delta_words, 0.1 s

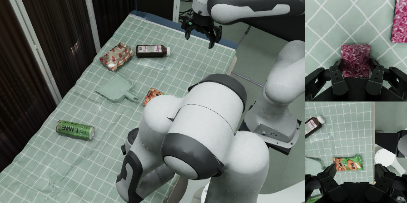R 172 868 853, -1 100 -2, 86 0 -51, 85. L -40 1165 440, 0 100 -1, 93 0 37, 55. Camera 1183, 0 83 56, 100 0 0

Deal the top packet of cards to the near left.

L down 2 away 3 tipaway 0 close 10
